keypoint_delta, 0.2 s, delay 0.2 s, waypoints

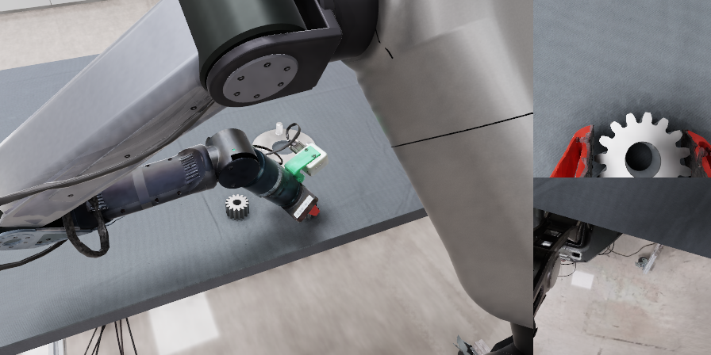R 360 396 678, 13 94 -31, 77 10 63, 98. L 72 561 566, 53 76 38, 58 0 -82, 42. Camera 579, 0 66 75, 100 0 0

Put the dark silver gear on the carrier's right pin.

L500490500476500534524500466
